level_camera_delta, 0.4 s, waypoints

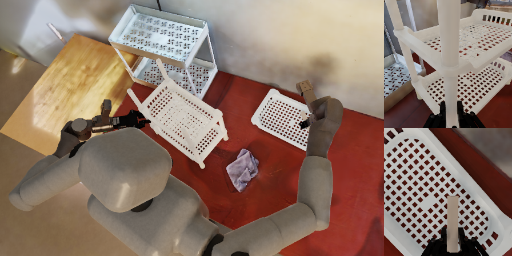R 210 1200 571, -6 96 29, 97 -1 22, 18. L -413 1109 620, 95 26 18, 19 0 -98, 17. Camera 1240, -18 88 44, 98 20 0

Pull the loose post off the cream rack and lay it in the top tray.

R499508500500500500493 L500500501501499500492
